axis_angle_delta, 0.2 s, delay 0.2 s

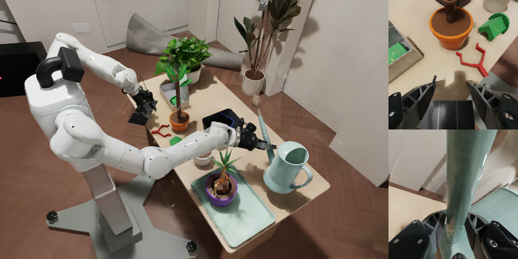R 712 -366 185, 81 -54 -22, -27 -68 68, 28. L 358 205 62, 35 -33 -88, -69 -73 0, 58. Camera 83 -829 1082, 31 59 -74, 89 -46 0

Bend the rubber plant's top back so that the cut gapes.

right position: -0.7 0.1 -6.1; rotation: -0.23 -0.13 0.96 5.1; gripper: 0.0
left position: 3.0 -2.9 3.1; rotation: -0.68 -0.73 0.04 13.2; gripper: 4.9
